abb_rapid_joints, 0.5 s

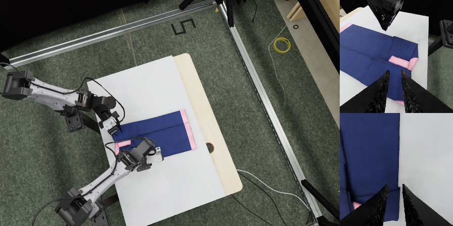R joints 28 95 60 -42 8 31, 304 -118 58, 25 -3 -97, -9 -100 1, 31. L joints -23 69 24 -5 36 35, 210 50 75, 23 -75 -62, -95 -30 2, 26. Camera 383 -209 1218, 8 23 -97, 94 -33 0
T_ROB_R: MoveAbsJ [27.6,95.2,60.1,-42.3,7.8,31.0], vmax, fine, tool0;
T_ROB_R: g_MoveTo 30.5;
T_ROB_L: MoveAbsJ [-23.0,69.2,23.8,-5.2,36.1,34.9], vmax, fine, tool0;
T_ROB_L: g_MoveTo 26.5;

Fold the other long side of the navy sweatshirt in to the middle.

T_ROB_R: MoveAbsJ [26.5,98.6,57.0,-35.9,7.2,30.0], vmax, fine, tool0;
T_ROB_R: g_MoveTo 30.3;
T_ROB_L: MoveAbsJ [-22.9,75.9,19.6,5.1,35.7,35.2], vmax, fine, tool0;
